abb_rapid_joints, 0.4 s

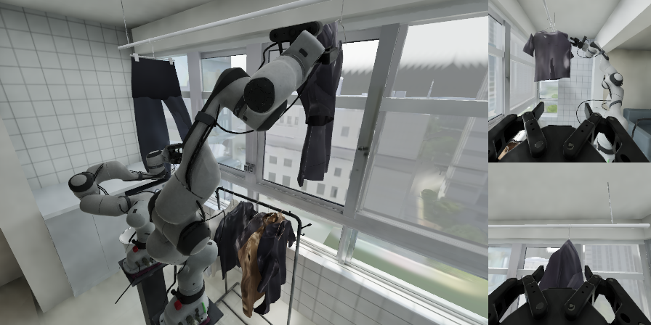R joints 39 -41 -42 -70 19 143 -41, 329 -539 2204, 93 12 35, 13 -99 2, 88. L joints -39 -78 55 -152 -44 109 86, 289 157 1682, 4 -99 14, -100 -3 2, 88. Camera -332 -856 2101, 69 63 -35, 68 -73 1
T_ROB_R: MoveAbsJ [38.8,-41.2,-42.3,-70.3,19.5,142.8,-41.5], vmax, fine, tool0;
T_ROB_R: g_MoveTo 88.4;
T_ROB_L: MoveAbsJ [-38.5,-77.9,54.6,-152.1,-43.8,108.9,85.7], vmax, fine, tool0;
T_ROB_L: g_MoveTo 88.3;

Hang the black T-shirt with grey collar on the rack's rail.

T_ROB_R: MoveAbsJ [50.2,-32.0,-52.4,-58.7,20.5,144.0,-39.8], vmax, fine, tool0;
T_ROB_R: g_MoveTo 88.3;
T_ROB_L: g_MoveTo 88.4;
